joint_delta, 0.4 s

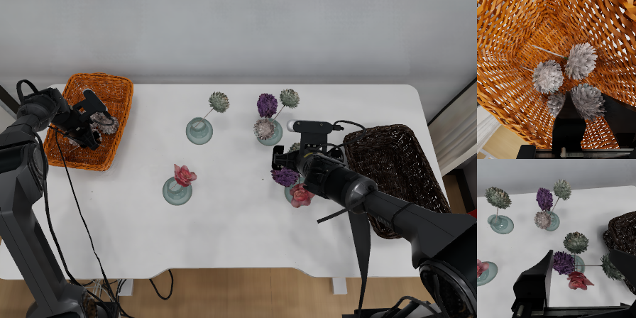R joints 31 96 -53 -47 28 75, 363 -146 179, 58 -1 -82, -4 -100 -1, 99. L joints 16 131 -94 -7 46 67, 462 416 58, 17 -5 -98, -72 -69 -9, 46. Camera 3 5 907, 43 0 -90, 2 -100 1

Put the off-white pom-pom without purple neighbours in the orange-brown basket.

R500500501499500500501 L500500500500500500550
